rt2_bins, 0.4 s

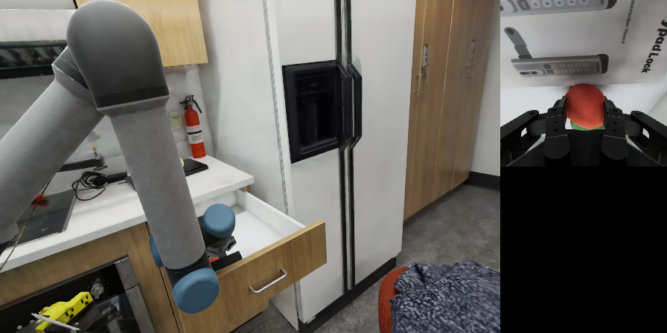R 512 148 -128, 19 60 -78, -95 30 0, 37. Camera 190 -455 378, 63 71 -32, 71 -69 -13

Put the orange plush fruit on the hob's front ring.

0 128 128 166 128 127 128 254
